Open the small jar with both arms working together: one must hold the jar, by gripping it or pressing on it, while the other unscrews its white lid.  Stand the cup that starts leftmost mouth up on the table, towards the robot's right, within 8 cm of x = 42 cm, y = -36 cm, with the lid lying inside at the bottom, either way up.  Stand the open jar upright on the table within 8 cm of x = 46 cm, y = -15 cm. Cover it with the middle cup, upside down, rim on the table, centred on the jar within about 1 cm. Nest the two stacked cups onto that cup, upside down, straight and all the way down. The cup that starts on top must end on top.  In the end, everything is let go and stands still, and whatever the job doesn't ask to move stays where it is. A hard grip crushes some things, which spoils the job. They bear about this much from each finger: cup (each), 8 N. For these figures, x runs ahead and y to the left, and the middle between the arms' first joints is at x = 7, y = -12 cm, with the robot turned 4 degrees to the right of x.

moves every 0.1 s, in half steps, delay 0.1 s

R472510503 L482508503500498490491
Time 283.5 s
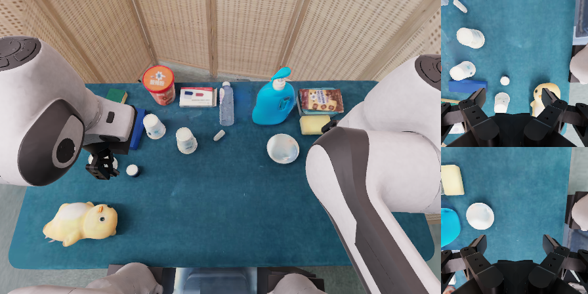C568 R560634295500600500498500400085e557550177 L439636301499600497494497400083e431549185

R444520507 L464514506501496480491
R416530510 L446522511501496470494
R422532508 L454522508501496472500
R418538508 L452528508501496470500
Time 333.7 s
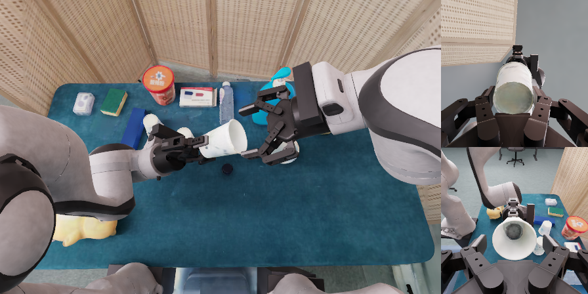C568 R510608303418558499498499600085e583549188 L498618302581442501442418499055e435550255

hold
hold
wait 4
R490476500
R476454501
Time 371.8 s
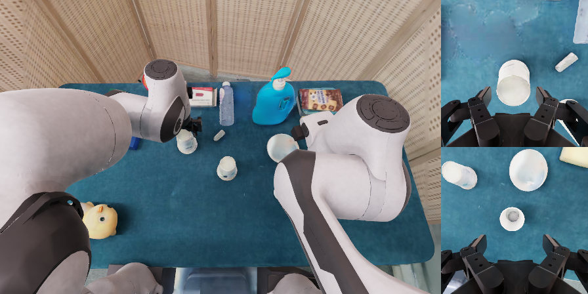C568 R555653294501600500596499528085e550548182 L468687338500600499600500503060e446550251

L501528514
L501528514
L501528514
L503528512
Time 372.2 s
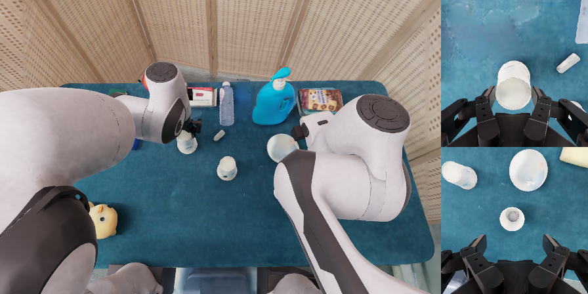C568 R555653294501600500596499528085e550548182 L468689339500600499600500502055e447550252

L503528512
L503526512
L503526512
L501526512
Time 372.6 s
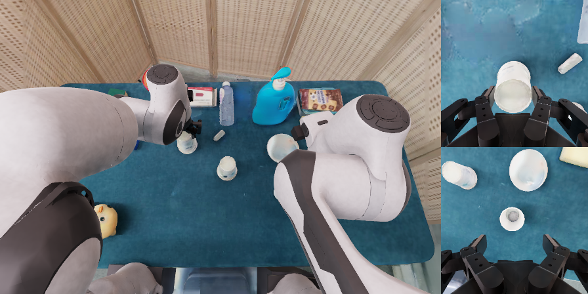C568 R555653294501600500596499528085e550548182 L468690339500600499600500502055e448551253

L501526512
L501526512
L501526512
L503526512
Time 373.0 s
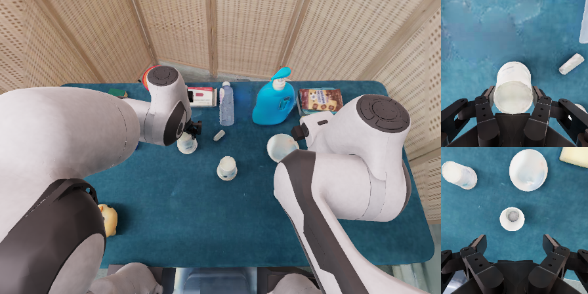C568 R555653294501600500596499528085e550548182 L468692339500600499600500502055e448551254

L503526512
L503528512
L503528512
L501528512
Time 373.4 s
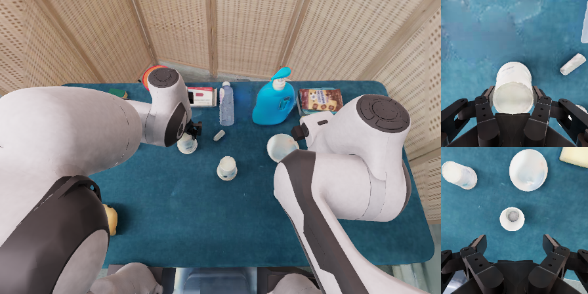C568 R555653294501600500596499528085e550548182 L468693339500600500600500502056e448552255

L501530512
L501532512
L501534512
L501536512
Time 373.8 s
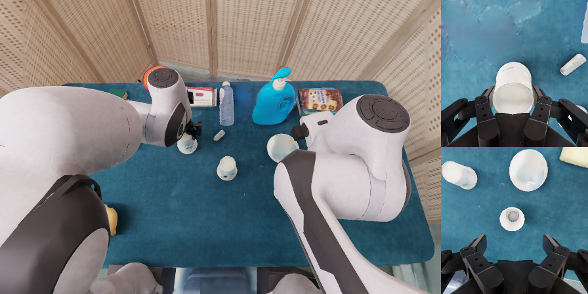C568 R555653294501600500596499528085e550548182 L468693339501600500600499502056e448552255

L500500500500500500500
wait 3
L500488500
L500474500
L500444500
L498418498
L496388498
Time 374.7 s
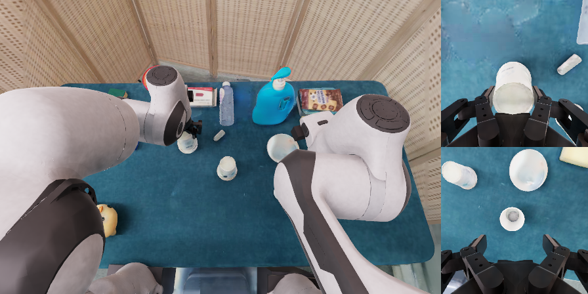C568 R555653294501600500596499528085e550548182 L469687339503600500600497502056e446549250

L494368498
L492378500
L492396500
L490438500500498506500
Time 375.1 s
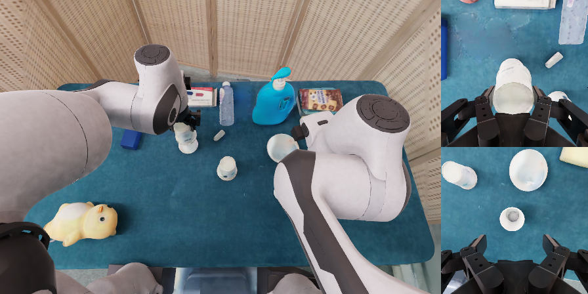C568 R555653294501600500596499528085e550548182 L470669338504600500600496501056e441546242

L490472502498498508500
L490494502498498508500
L490504504498498508500
L490504506498498508500
